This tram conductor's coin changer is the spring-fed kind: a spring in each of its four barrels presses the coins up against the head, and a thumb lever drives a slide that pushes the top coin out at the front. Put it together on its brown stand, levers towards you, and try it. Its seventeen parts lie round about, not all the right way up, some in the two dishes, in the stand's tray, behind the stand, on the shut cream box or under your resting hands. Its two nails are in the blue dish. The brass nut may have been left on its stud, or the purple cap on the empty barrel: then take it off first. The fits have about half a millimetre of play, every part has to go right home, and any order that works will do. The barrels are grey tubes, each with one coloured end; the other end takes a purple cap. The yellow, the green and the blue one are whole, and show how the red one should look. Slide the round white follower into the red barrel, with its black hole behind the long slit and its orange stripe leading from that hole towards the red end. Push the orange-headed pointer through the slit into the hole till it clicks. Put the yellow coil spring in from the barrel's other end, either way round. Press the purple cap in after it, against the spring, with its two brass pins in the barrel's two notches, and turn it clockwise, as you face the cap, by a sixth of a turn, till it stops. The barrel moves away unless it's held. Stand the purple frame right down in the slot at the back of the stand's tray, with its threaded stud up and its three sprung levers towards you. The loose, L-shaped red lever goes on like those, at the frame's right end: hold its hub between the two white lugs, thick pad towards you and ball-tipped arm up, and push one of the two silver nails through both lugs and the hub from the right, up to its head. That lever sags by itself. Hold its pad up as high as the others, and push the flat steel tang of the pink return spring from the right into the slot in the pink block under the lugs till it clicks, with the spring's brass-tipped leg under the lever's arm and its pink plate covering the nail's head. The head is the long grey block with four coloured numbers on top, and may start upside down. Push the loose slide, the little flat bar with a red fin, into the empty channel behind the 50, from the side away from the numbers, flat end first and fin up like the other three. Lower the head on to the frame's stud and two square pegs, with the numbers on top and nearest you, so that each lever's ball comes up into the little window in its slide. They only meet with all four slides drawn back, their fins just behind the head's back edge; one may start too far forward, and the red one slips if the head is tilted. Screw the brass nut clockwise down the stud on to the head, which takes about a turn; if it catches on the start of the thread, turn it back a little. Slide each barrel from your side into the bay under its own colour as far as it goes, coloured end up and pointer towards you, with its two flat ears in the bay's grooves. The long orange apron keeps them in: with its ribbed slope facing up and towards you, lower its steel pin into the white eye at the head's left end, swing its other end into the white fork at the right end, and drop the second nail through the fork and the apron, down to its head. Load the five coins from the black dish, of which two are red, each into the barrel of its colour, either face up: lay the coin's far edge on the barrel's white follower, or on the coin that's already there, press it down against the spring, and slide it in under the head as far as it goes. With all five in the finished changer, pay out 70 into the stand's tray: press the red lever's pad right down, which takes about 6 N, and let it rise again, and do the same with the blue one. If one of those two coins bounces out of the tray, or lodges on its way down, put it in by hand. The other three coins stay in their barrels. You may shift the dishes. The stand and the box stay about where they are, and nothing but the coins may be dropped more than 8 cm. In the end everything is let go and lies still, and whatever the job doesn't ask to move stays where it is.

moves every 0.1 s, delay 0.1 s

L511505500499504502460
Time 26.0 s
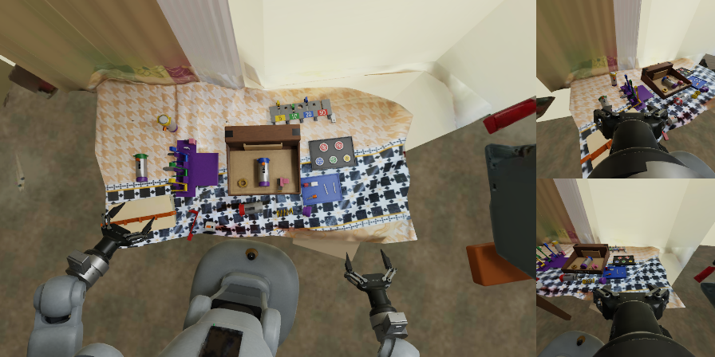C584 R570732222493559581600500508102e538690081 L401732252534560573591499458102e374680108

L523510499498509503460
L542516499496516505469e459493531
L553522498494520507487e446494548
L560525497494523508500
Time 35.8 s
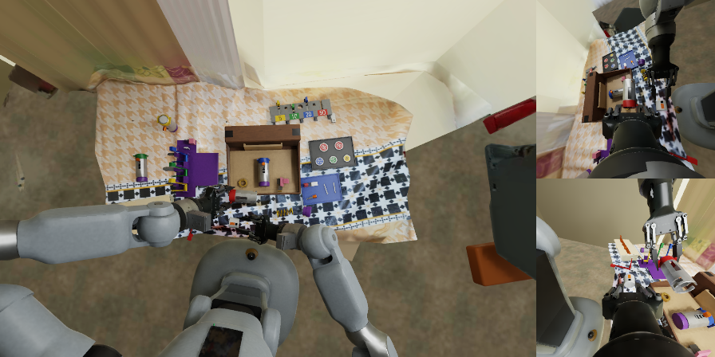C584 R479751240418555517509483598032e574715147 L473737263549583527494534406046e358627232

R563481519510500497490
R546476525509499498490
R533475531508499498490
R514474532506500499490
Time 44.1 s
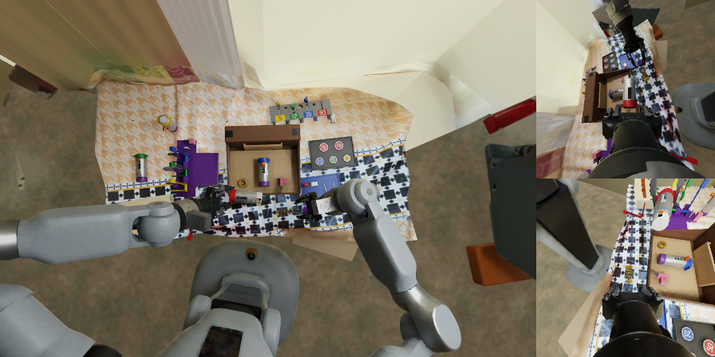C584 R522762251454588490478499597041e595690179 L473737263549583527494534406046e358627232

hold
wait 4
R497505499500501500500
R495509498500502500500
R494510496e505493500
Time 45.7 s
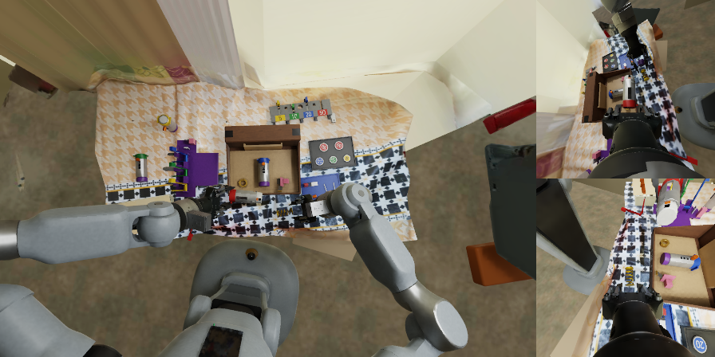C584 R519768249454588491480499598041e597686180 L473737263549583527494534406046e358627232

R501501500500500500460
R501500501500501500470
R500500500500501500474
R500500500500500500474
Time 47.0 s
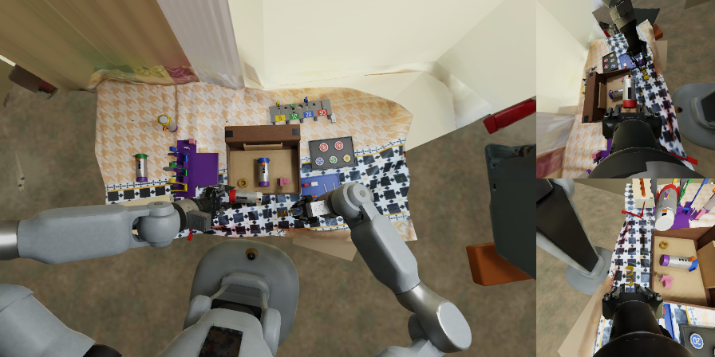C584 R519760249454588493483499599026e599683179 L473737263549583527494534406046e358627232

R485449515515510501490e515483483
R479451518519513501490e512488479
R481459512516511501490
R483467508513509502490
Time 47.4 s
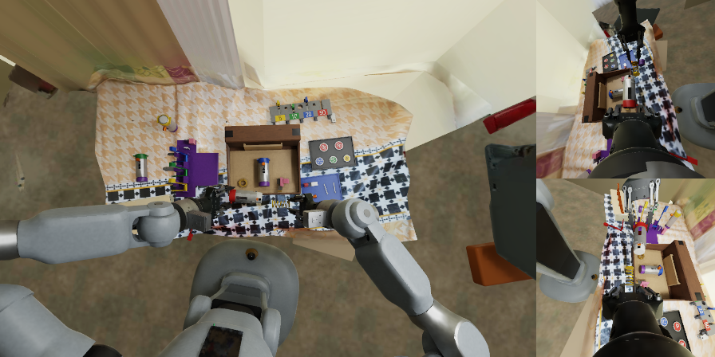C584 R512741256454586521500477597026e603679173 L473737263549583527494534406046e358627232

R489477506509506501490
R491484503506503501490
R496492503504502500490
R499497500
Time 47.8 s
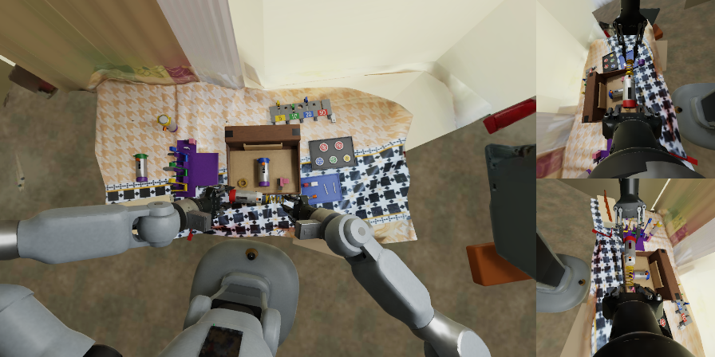C584 R509735258455583532507467594026e604679170 L473737263549583527494534406046e358627232

hold
hold
hold
R494500502501499501490
R489501504501497502490
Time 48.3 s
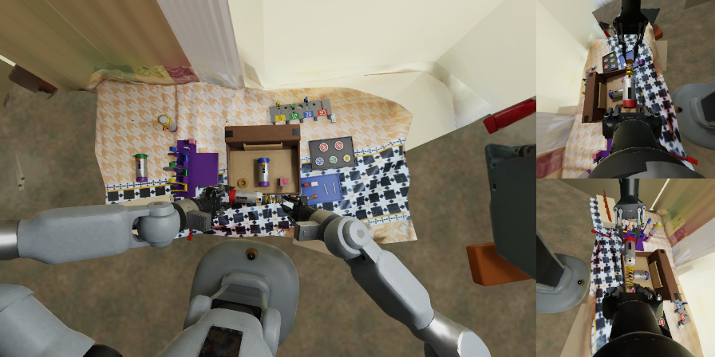C584 R508735259455583533507466594026e604679171 L473737263549583527494534406046e358627232

R486501503
R488502502
R487500501
R487500500
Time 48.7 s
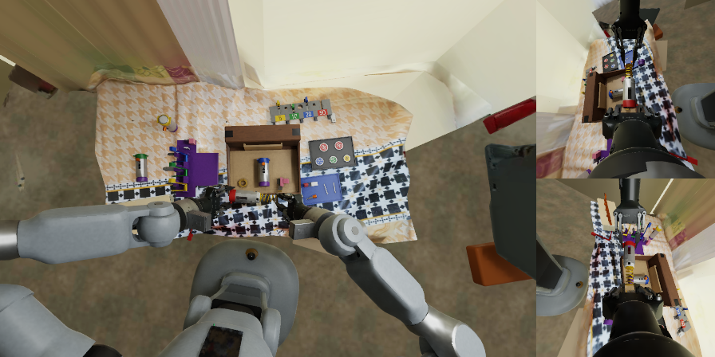C584 R503735260453582532506466594026e602681174 L473737263549583527494534406046e358627232

R485500500
R483500501
R482500501
R485500500
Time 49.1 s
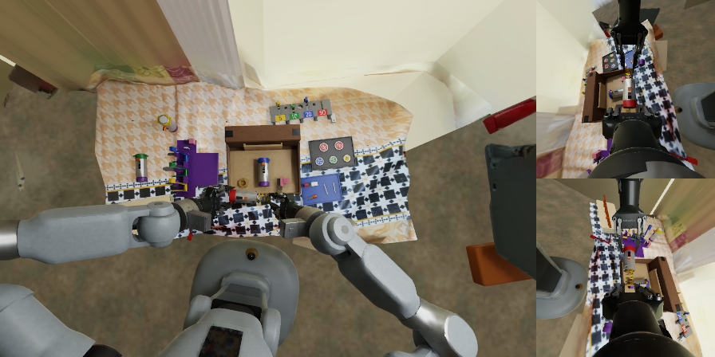C584 R498735260453582532506466594026e600684177 L473737263549583527494534406046e358627232

R488500500
R493500500
R494500500
R494500501
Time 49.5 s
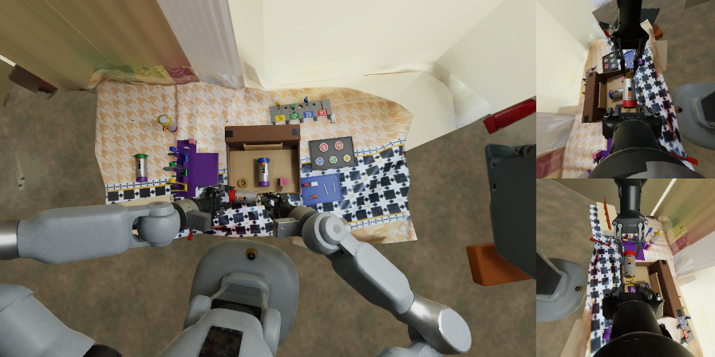C584 R495735260453582532506466594026e597686180 L473737263549583527494534406046e358627232

R492499501
R493500500e484525496
R493501500e471544490
R491500499
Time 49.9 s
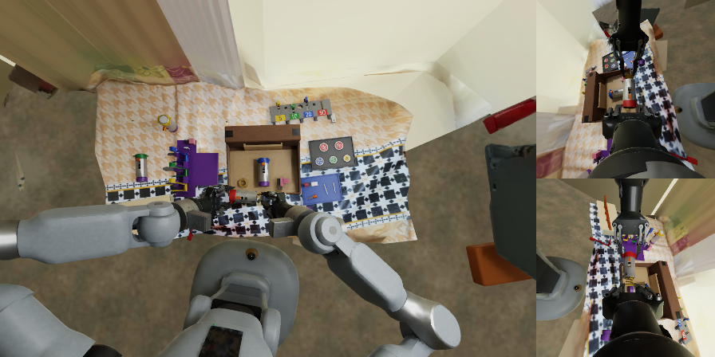C584 R493735260454583532505466594026e593691180 L473737263549583527494534406046e358627232

R494499500
Re495506499
Re496505499
hold
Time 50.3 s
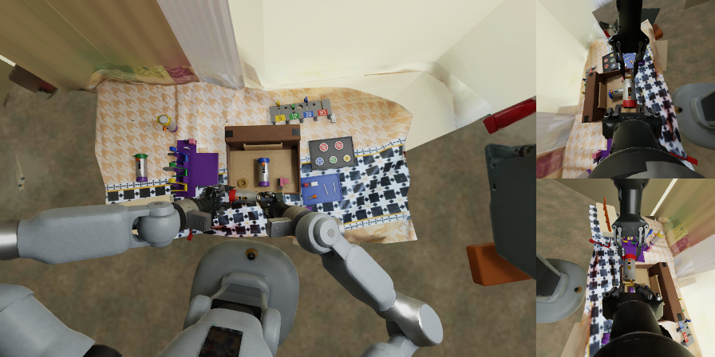C584 R491735260453582532505466594026e589697178 L473737263549583527494534406046e358627232

hold
hold
R499500500500500500514
R499500500500500500510
R500500500500500500508
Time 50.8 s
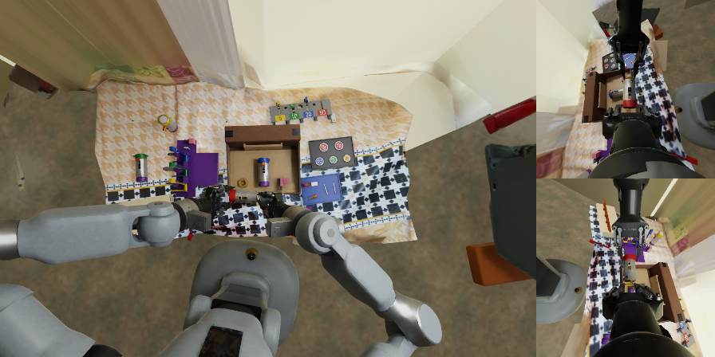C584 R491735260453582532505466594034e589698178 L473737263549583527494534406046e358627232

hold
hold
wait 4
R505492496
R510484493501498500500
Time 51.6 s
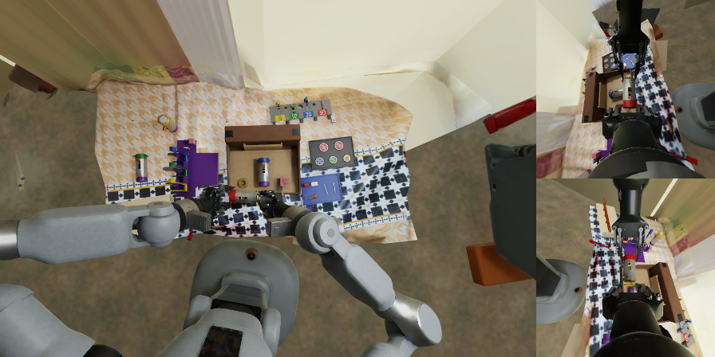C584 R492734260453582532505466594035e590697177 L473737263549583527494534406046e358627232

R514489495505489499487
R516498499508480497487
R519507501510475496491
R520510503511473495500
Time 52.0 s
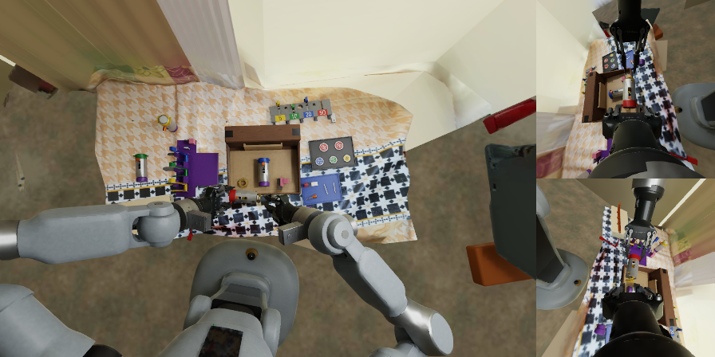C584 R497732258447580527479456587023e594693175 L473737263549583527494534406046e358627232

R521513503511472495500
R520513503511471495500
R521514503511472495500
R520513503511472496500
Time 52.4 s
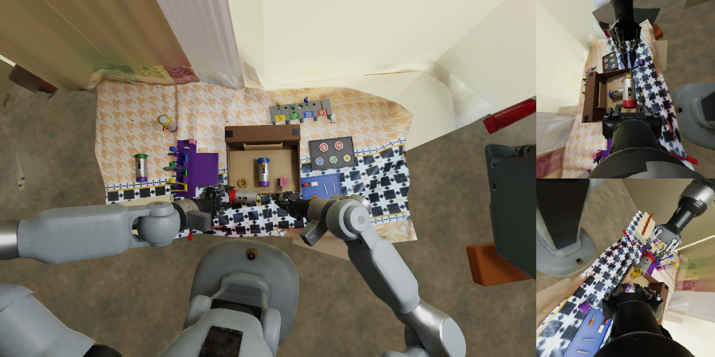C584 R504736259442579517442445560023e598688175 L473737263549583527494534406046e358627232

R520513503511472496500
R520513504511472495500e503489513
R519513503511471495500e529409536
R519512503511471495500
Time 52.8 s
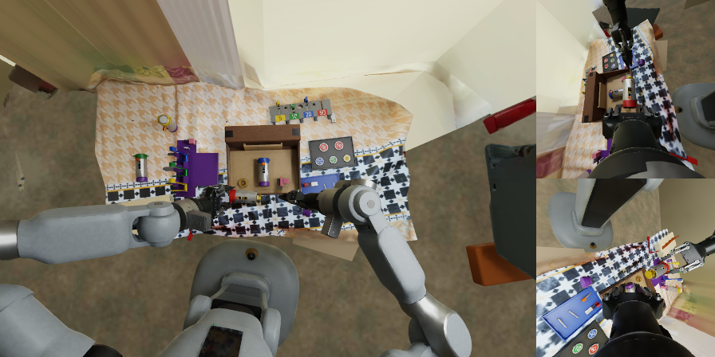C584 R508740261440580507423440523023e599678181 L473737263549583527494534406046e358627232

R532516499512466493500e506324571
R548521495514460491500e484330571
R564522494516455488500e478362556
R578522492517452486500e476393541
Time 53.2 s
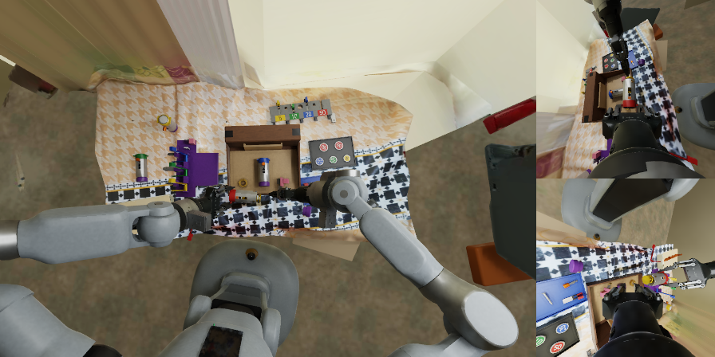C584 R503744263440580501421440488023e601649198 L473737263549583527494534406046e358627232

R579519491516451486500e475421531
R570517490515451486500e475443527
R556516491514454488500e475460523
R541514495513460491500e479474519
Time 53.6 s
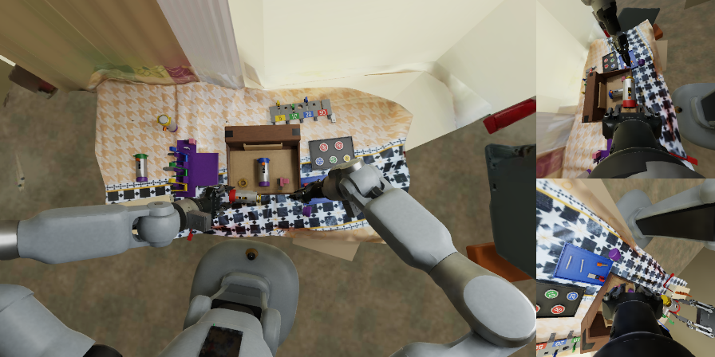C584 R523750262454588489439459432023e594629208 L473737263549583527494534406046e358627232

R527512500511468493500
R520511501511471495500
R518511502511471495500
R519511501511471495500
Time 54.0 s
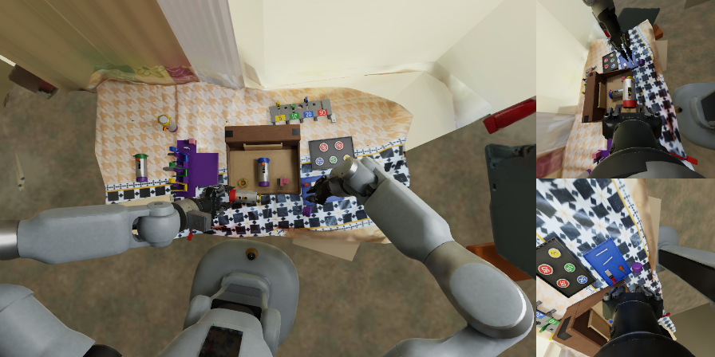C584 R532755263467594487475478406023e588622213 L473737263549583527494534406046e358627232

R517511501511471496500
R517511500510471496500
R514509499509476496500
R512507500508480497500e501499498
